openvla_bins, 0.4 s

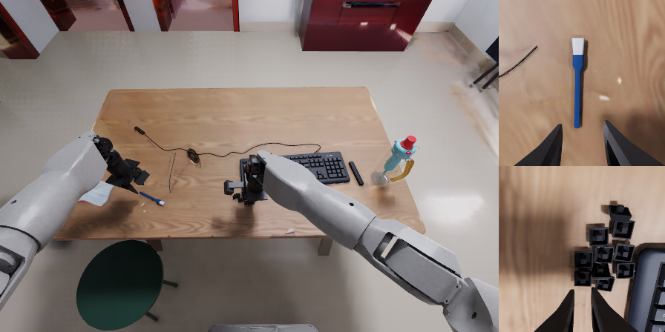R 12 116 886, -10 56 82, -11 -83 55, 14. L -393 75 868, 23 63 74, -41 75 -51, 34. Base. Head 0 56. Camera 842, 0 -56 -83

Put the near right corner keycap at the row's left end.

131 138 140 126 129 126 39 128 128 128 128 128 128 96 128 128 128 128 128
